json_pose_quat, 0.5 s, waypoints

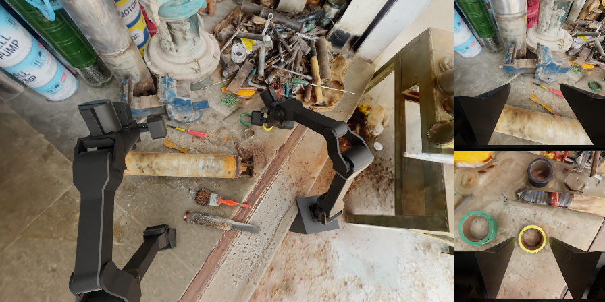R 424 -191 33, 33 -10 -94, -28 -96 0, 59. L 355 305 280, 77 0 -64, 0 -100 1, 86. Camera 37 90 766, 35 -8 -93, -15 -99 3
{"right": {"position": [0.424, -0.191, 0.033], "rotation": [0.026, 0.975, -0.141, 0.172], "gripper": 0.059}, "left": {"position": [0.355, 0.305, 0.280], "rotation": [0.003, 0.905, 0.002, 0.426], "gripper": 0.086}}

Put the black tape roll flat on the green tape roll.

{"right": {"position": [0.529, -0.230, 0.075], "rotation": [0.054, 0.938, -0.290, 0.182], "gripper": 0.061}, "left": {"rotation": [0.003, 0.904, 0.002, 0.427]}}
